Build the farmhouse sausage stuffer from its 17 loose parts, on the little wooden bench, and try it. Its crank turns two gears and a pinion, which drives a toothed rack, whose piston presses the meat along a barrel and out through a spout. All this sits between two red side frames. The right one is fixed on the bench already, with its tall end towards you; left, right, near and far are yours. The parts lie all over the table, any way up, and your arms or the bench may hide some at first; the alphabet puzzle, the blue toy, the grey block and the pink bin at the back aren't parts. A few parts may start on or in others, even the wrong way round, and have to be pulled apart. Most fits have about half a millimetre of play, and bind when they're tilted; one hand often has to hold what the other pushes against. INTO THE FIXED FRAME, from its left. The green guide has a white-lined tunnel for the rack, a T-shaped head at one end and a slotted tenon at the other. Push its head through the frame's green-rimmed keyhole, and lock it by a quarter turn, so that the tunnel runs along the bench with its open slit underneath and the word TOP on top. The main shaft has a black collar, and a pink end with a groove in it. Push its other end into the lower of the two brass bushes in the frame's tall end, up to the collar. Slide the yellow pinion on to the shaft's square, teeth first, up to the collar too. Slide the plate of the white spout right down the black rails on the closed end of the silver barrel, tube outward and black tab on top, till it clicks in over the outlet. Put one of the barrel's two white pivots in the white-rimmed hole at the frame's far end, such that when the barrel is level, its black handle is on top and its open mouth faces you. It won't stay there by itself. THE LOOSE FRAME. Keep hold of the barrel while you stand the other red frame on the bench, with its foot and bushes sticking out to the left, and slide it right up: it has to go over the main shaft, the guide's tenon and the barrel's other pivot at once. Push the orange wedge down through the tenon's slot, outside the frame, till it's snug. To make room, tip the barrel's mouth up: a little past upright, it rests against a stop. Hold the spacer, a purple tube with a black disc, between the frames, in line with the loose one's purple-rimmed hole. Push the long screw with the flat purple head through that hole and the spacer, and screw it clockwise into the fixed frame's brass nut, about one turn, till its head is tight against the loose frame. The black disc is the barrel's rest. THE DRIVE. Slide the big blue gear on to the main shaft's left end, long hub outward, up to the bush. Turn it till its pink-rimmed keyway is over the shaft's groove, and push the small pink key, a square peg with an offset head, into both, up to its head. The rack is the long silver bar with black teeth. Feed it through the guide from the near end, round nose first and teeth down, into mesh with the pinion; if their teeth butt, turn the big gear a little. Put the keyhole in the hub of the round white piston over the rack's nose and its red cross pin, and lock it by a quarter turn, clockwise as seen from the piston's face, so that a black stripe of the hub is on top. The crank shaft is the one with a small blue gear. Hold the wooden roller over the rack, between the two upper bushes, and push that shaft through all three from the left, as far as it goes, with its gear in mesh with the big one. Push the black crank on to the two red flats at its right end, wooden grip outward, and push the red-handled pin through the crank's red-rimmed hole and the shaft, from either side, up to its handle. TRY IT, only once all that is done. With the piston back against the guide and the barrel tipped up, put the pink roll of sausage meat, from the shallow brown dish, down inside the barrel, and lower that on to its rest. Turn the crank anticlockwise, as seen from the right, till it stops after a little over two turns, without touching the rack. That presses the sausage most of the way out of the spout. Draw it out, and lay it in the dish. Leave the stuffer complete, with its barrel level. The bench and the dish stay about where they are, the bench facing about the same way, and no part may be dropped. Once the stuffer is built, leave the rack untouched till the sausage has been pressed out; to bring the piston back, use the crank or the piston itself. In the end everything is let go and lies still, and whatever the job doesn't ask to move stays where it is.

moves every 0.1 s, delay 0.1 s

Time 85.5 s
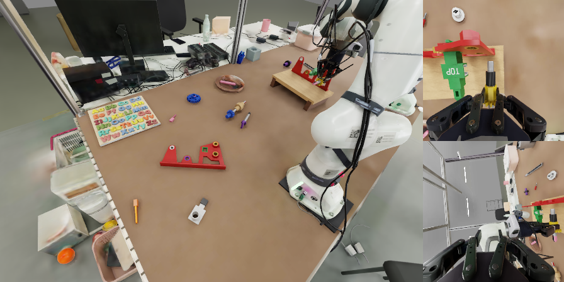C550 R699555456458503591493600494046e794506477 L673627475504600495549494413029e622515379

R498550494495498499500
R497555494496498499500
R497546494495498499500
R497548494496498500500
R496549494496498500500
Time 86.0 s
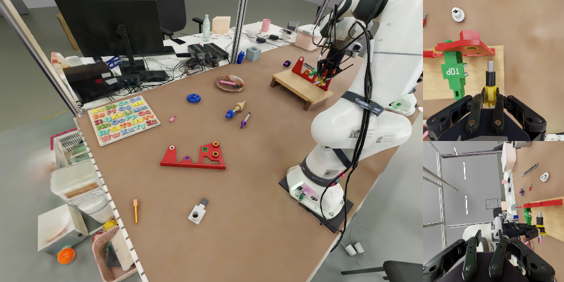C550 R700570456456503590496600495046e788509475 L673627475504600495549494413029e622515379

R496553494496498500500
R495545494496498500500
R494546495497498500500
R494549495497498500500
R495554494497498500500
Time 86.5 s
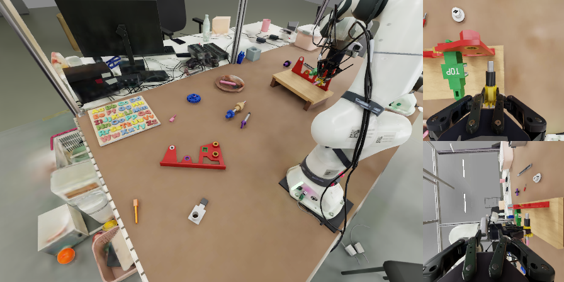C550 R700584456454503589499600496046e781513474 L673627475504600495549494413029e622515379

R496546494497498500500
R496547494497498500500
R496548494497498500500
R496553495497498500500
R497545495497499501500
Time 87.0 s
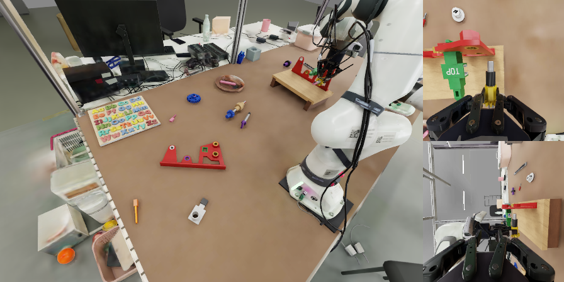C550 R699599456451503587501600497046e773519472 L673627475504600495549494413029e622515379

R495547497497499501500
R494549499497499500500
R493552501497499500500
R488549510497499500500
R484543516496499501500
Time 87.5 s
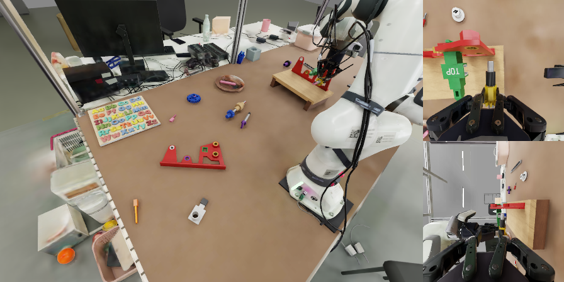C550 R698614457449502586503600499046e766526469 L673627475504600495549494413029e622515379

R482534520496500501500
R486525516495500501500
R488518514495500501500
R489513512495500501500
R490511512495500501500
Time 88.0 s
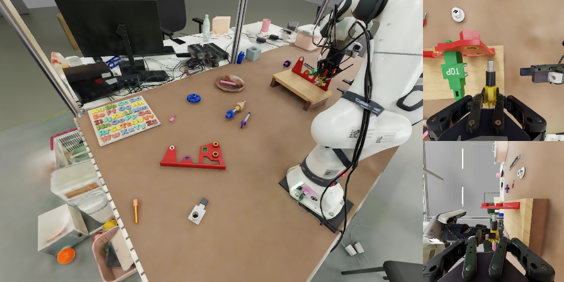C550 R693623464448502585504600500046e761530471 L673627475504600495549494413029e622515379

R491510511495500501500
R492509510495500501500
R492507509495500501500
R493506509495500501500
R493506509495500501500
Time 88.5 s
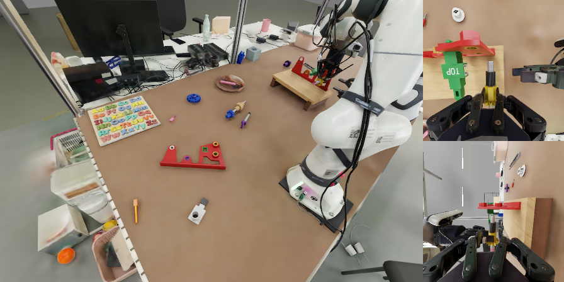C550 R691624468448502585504600500046e761530473 L673627475504600495549494413029e622515378

R493505508495500501500
R494504505495500502500
R496504503495500502500
R497504501495500501500
R498504501495500501500
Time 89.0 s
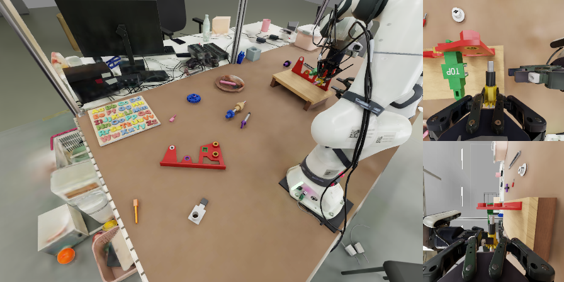C550 R689624470448502586504600500046e760530474 L673627475504600495549494413029e622515378

R498504501495500501500
R498504501495500501500
R498504501495500501500
R498504501496500501500
R498503501496500502500
R500502501497500501500
R500502501
R501502501
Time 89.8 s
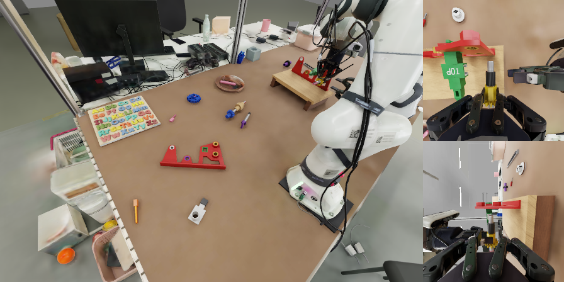C550 R689625470448504585504600498046e761529474 L673627475504600495549494413029e622515378

R501502501
R501502501
R500502500
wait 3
R494502510499503501500
R489502518499504501500
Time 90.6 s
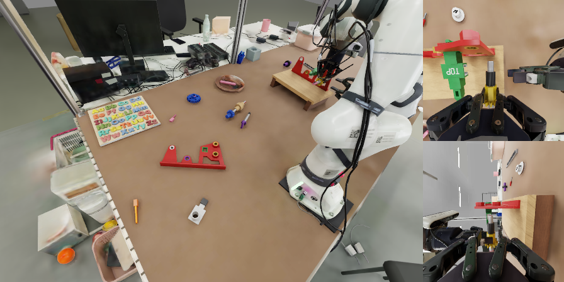C550 R689625470448505585504600497046e761529474 L673627475504600495549494413029e622515378

R489501517499504501500
R487501517499503501500
R487501514
R487501513
R490501508
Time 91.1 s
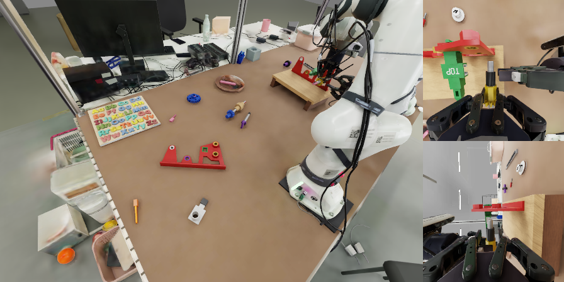C550 R685625478451505587502600496046e760528477 L673627475504600495549494413029e622515378

R491501507
R492501505
R493500506
R493500506
R494500505
